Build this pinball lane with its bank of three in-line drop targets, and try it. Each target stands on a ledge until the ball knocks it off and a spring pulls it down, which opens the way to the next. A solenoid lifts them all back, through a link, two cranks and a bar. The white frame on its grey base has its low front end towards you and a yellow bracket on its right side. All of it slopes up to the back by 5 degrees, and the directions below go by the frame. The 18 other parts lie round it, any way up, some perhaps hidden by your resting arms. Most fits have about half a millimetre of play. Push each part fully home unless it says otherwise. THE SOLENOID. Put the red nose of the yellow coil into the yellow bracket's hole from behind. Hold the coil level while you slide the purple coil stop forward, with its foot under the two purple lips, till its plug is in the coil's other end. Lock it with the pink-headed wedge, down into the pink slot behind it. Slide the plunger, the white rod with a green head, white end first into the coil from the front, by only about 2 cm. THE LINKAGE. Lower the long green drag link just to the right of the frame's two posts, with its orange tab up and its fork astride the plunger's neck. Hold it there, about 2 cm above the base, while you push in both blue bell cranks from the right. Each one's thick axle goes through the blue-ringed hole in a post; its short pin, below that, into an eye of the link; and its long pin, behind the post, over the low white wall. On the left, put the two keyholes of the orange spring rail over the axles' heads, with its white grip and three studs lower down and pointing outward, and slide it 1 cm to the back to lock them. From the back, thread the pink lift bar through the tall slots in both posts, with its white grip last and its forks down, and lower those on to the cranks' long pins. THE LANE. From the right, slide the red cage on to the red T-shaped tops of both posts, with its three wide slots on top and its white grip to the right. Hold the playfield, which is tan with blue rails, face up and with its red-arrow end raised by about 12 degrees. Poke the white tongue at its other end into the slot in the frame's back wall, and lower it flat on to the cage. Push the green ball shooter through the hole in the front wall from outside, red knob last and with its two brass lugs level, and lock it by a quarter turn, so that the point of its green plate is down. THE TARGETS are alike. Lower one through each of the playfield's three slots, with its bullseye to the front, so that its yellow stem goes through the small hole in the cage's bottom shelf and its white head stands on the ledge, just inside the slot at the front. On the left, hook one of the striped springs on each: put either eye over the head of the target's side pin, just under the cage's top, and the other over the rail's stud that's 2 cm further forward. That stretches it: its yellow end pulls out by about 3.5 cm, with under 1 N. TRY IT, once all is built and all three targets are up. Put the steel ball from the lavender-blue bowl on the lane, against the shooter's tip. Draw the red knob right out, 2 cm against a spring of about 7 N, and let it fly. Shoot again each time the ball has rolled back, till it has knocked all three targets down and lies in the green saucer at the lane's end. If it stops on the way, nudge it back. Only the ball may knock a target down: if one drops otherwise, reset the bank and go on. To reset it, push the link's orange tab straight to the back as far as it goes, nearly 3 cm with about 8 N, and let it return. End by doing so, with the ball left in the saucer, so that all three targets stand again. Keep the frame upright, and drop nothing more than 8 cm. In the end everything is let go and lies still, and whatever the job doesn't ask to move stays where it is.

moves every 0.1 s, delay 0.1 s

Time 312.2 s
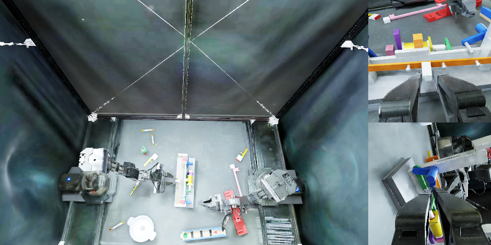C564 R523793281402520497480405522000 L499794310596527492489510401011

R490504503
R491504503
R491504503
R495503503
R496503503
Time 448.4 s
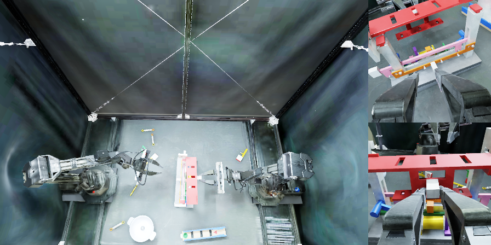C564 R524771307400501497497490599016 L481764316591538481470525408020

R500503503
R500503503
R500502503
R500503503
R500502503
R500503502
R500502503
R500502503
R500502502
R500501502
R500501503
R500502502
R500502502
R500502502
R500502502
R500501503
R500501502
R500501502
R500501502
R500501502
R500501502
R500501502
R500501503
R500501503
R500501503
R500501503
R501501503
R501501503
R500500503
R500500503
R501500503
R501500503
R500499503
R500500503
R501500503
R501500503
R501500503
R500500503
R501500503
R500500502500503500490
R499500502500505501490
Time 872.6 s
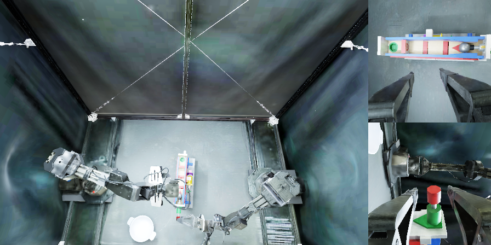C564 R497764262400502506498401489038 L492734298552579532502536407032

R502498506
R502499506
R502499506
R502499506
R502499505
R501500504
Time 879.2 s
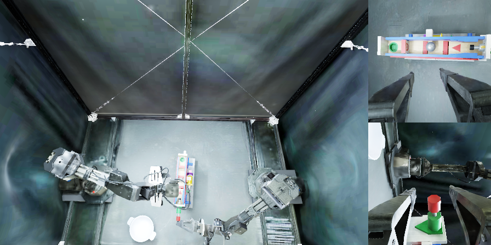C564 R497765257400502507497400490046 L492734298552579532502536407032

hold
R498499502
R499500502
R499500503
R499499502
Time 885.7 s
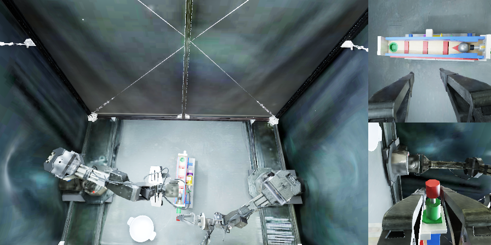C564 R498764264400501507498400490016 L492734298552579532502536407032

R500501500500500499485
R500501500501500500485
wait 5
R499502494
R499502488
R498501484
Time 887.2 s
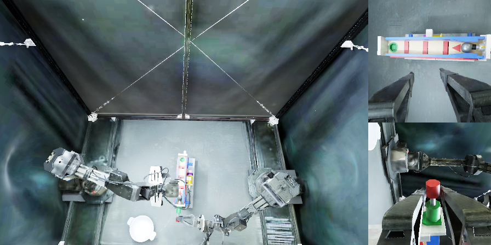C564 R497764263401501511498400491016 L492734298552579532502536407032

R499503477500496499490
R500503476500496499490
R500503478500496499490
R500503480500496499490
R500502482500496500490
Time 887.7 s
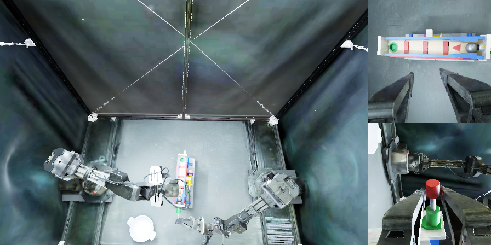C564 R497764260401501511498400491016 L492734298552579532502536407032

R500502482500496500490
R500503482500496499490
R500503482500496499490
R500502482500495499490
R500502482500496499490
R500502482500496499490
R500503482500496499490
R500502482500495499490
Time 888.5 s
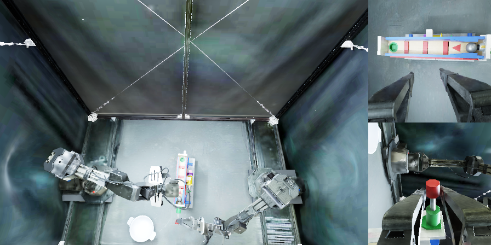C564 R497764260401501511498400490016 L492734298552579532502536407032

R500502482500495499490
R500502482500495499490
R500502482500495499490
R500502482500495499490
R500503479500495499490
R500503477500495499490
R500503477500496499490
R500503476500496499490
R500504475500495499490
R500503476500495499490
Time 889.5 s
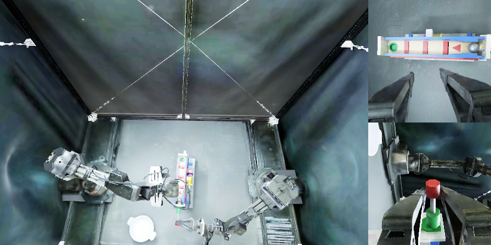C564 R497764259401501511498400490016 L492734298552579532502536407032

R500502481500495500490
R501503483500495499490
R501502483500495499490
R501502482500495499490
R501502482500495499490
R501502482500495499490
R501502482500495499490
R501502482500495499490
R501502482500495499490
R501502482500495499490
R501502482500495499490
R501502482500495499490
R501502482500495499490
R501502482500495499490
R501502482500495499490
R501502482500495499490
R501502482500495499535
R501502482500495499535
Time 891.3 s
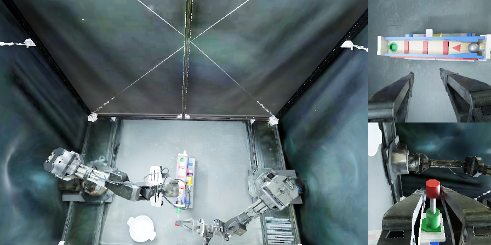C564 R497764259401501511498400490020 L492734298552579532502536407032

R501502483500495500527
R499500493499498501508
R498499501
R498499503
R498499503
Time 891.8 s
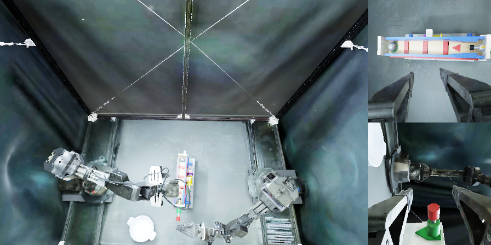C564 R498765253400502505498401489050 L492734298552579532502536407032

R498499503
R498499503
R498499503
R498499503
R498500504
R498499504
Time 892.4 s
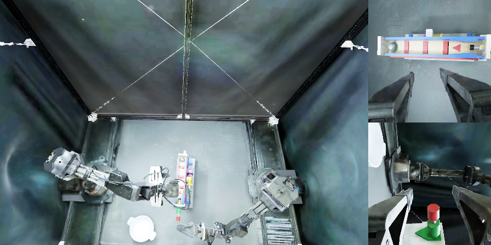C564 R498765253400502505498401490050 L492734298552579532502536407032

R499500502
R499500502
R499500502
R499500502
R500500502
R499500502
R499500502
R499499502
R499500502
R499500502
R499500502
R499500502
R499500502
R499500502
R499500502
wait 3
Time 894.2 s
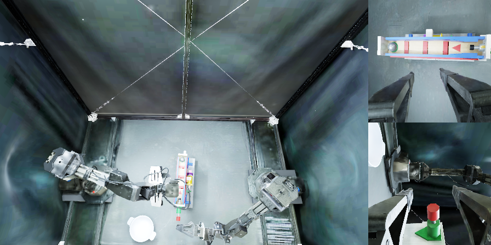C564 R497765254400501506498400491050 L492734298552579532502536407032

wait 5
R513500499
R524500498
R534499498497501500500
R538496498492501501500
R530496502486501501500
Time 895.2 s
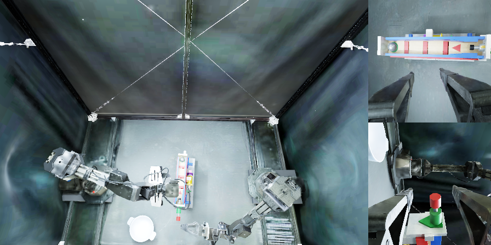C564 R504766254400502508498400493050 L492734298552579532502536407032

R520497506481502502500
R514497509479503502500
R512497509479503502500
R513498508479503502500
R513498507479503503500
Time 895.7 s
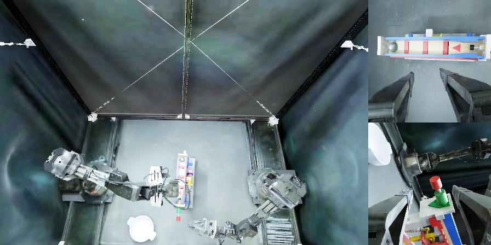C564 R510765257401502512501404527050 L492734298552579532502536407032

R513498507479503503500
R513499507480503503500
R512499507480503503500
R512499508479503503500
R512500508479503504500
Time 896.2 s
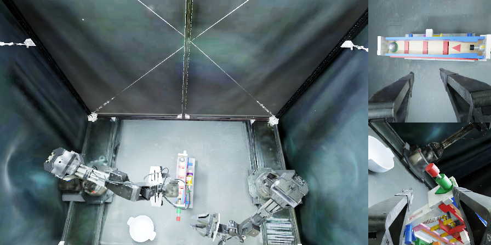C564 R513765260401503517507417555050 L492734298552579532502536407032

R512501508480504504500
R511502508481504504500
R510501508480504504500
R509502508480503505500
R509503508480503505500
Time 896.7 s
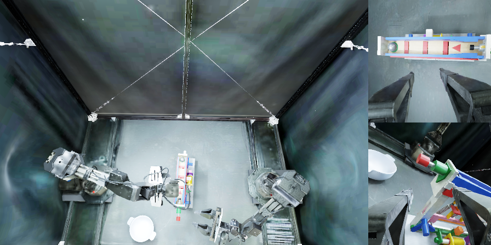C564 R516766263403503523517441579050 L492734298552579532502536407032

R509503508481504505500
R508504508481504505500
R507505508481504506500
R507506508481504506500
R507508508482504506500
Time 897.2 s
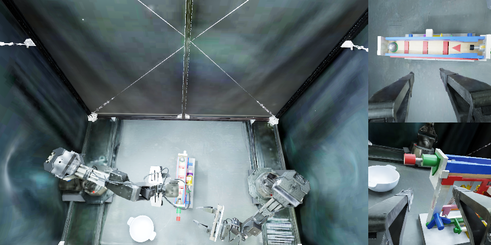C564 R518766267405502530528477593050 L492734298552579532502536407032

R506510508483504506500
R505511508484504506500
R504511509484504506500
R504511510483504507500
R504511510483505507500
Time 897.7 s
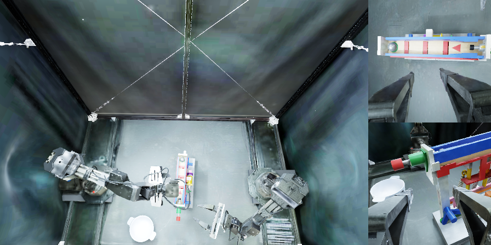C564 R518768269406501535535508593050 L492734298552579532502536407032

R503511512484505507500
R502511512485505508500
R502511512484505509500
R502511512484505509500
R501510512485505509500
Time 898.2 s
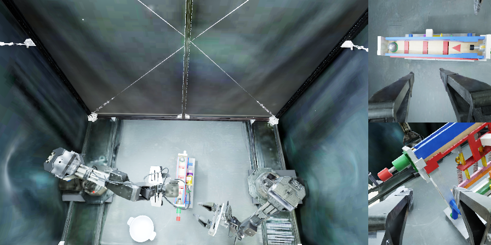C564 R519771273409499542537544582050 L492734298552579532502536407032

R501510512485505509500
R501509512484505509500
R501508511484505509500
R501508512484505510500
R500508511484505510500
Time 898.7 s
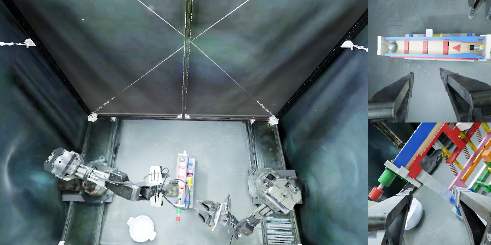C564 R519774277412498548534569564050 L492734298552579532502536407032

R500509512484505509500
R500509512484505509500
R500508513484505509500
R500508514484505509500
R500509514484505509500
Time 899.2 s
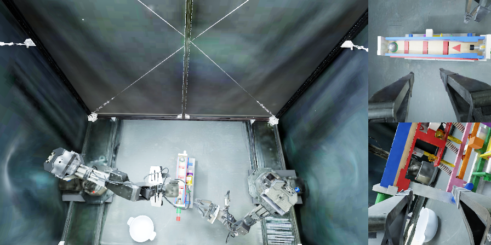C564 R518776283417499556522591534050 L492734298552579532502536407032

R499510513484504508500
R499510513484504508500
R499510514483505507500
R499511515483505506500
R499510515483505506500
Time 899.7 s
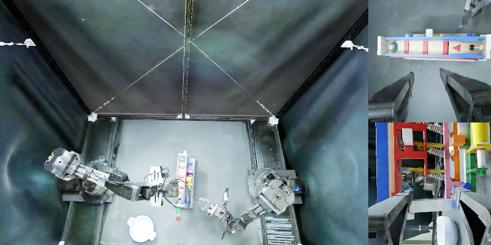C564 R517780289421505561509600504050 L492734298552579532502536407032

R498510515482505506500
R498509514482505506500
R498508514482506506500
R498506514482506506500
R499503509489503503500
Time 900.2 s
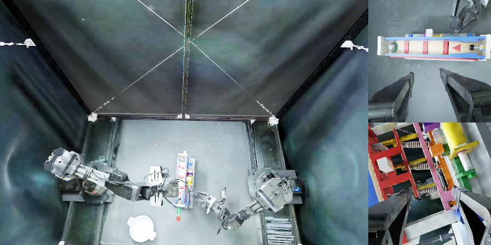C564 R516784295425514565498597476050 L492734298552579532502536407032

R500502508489503503500
R500503508489503504500
R500503508490503503500
R500502508492503503500
R501501507491503503500
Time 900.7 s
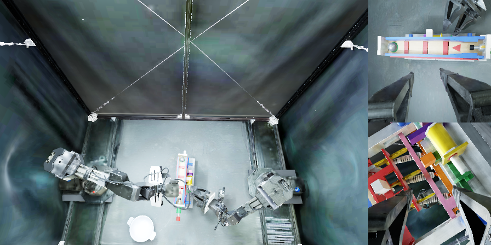C564 R515786298427522565490590459050 L492734298552579532502536407032

R501501506493503502500
R501501505494502501500
R501501504495502501500
R500500504495502502500
R500500504495502502500
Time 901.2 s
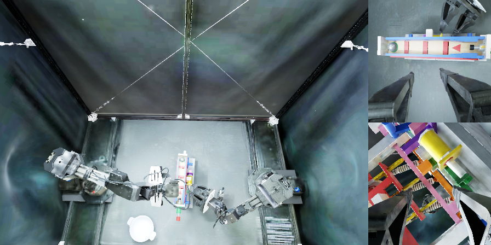C564 R515788300429526566484584449050 L492734298552579532502536407032

R500499503
R500497502
R500497501
R501497501
R501497501
R501497501
R501497501
R501498501
R501498501
hold
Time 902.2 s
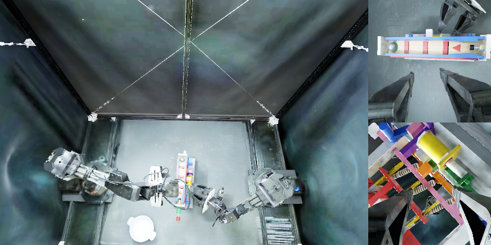C564 R515788301430528566481581445050 L492734298552579532502536407032

hold
hold
hold
hold
hold
hold
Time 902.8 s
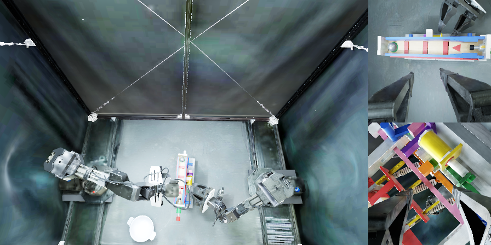C564 R515787301430528566481582445050 L492734298552579532502536407032

R501501500501499499460
R501500500501500500460
R500501500501500500464
R500500500500500500483
hold
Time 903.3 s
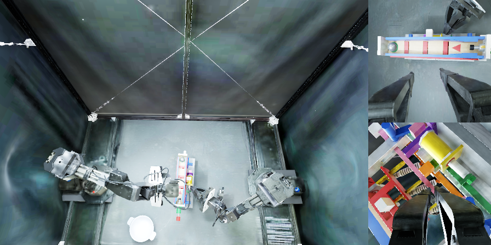C564 R515787301430527566482582446000 L492734298552579532502536407032

hold
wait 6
R496502503
R492504506
R492504506
R491505504
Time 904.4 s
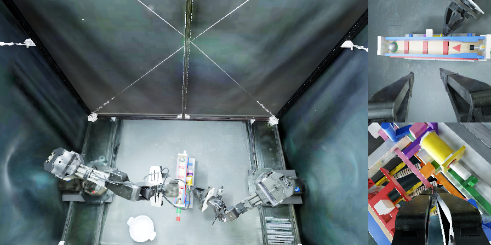C564 R514788303430528566482582446000 L492734298552579532502536407032

R490505503
R490504502
R492504502
R492503501
R492504501
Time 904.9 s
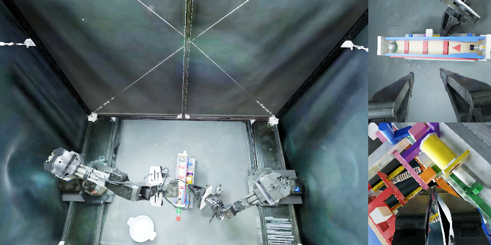C564 R512789305430528566482583446000 L492734298552579532502536407032

R491504502
R491504502
R493504501
R495503500
R496502498
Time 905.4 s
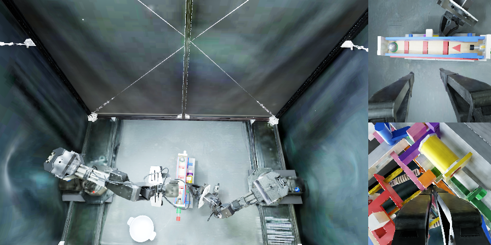C564 R510790306430528566483583447000 L492734298552579532502536407032

R497502498
R497502498
R497502498
R497502498
R497501499
R498501499
hold
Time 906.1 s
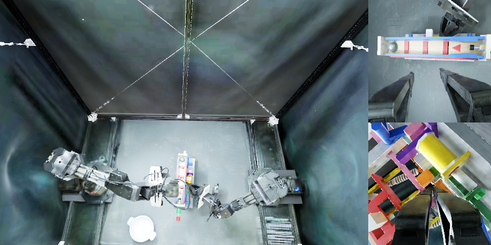C564 R509790306430528566482582446000 L492734298552579532502536407032

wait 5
R500499506
R501499512
R502499516
R504499518
R505497522
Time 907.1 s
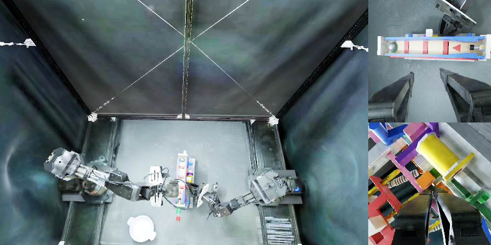C564 R508790307428527564483582446000 L492734298552579532502536407032

R506497527
R506496528500503499500
R507496528500504500500
R507496527500505500500
R508496525501505500500
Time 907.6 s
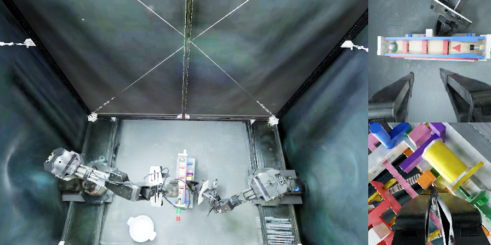C564 R508790310426528562486582445000 L492734298552579532502536407032

R507496524501505500500
R507496524500505500500
R507496524500505500500
R508496525500506500500
R508496527500506501500
